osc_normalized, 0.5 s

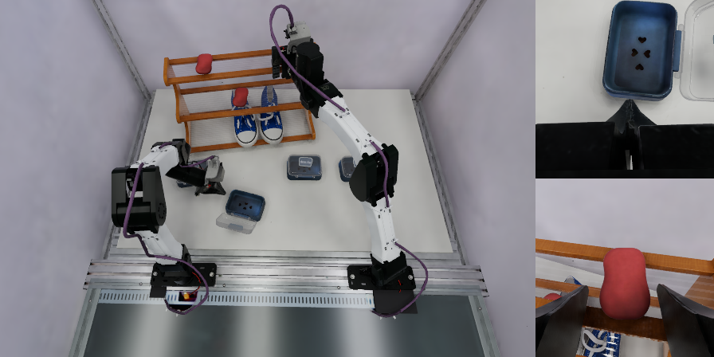R 605 -3 317, 94 32 -10, 32 -95 -1, 74. L 257 196 68, -10 -84 -54, -99 11 1, 0. Camera -163 29 960, 47 2 -88, 2 -100 -1

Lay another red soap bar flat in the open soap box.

[0.003, -0.001, -0.001, 0.000, 0.000, 0.000, -0.56, 0.000, 0.000, 0.000, 0.000, 0.000, 0.000, 1.00]
